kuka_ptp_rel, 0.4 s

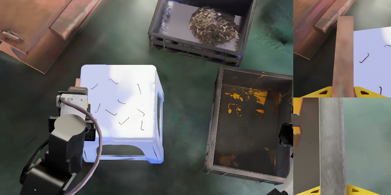R joints -43 79 48 -34 -16 -29, 262 -408 96, 50 -8 -86, -17 -99 -1, 13. L joints -22 52 74 -55 -23 -3, 261 195 350, 86 8 -50, -1 -99 -17, 14. Camera 9 5 1102, 34 3 -94, 1 -100 -3

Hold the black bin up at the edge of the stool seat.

R: PTP_REL {A1 2.94, A2 -3.78, A3 7.29, A4 -9.22, A5 0.48, A6 2.47}
R: GRIP(0.0)
L: PTP_REL {A1 -0.28, A2 -0.04, A3 -0.06, A4 0.02, A5 -0.38, A6 -0.09}
L: GRIP(0.5)
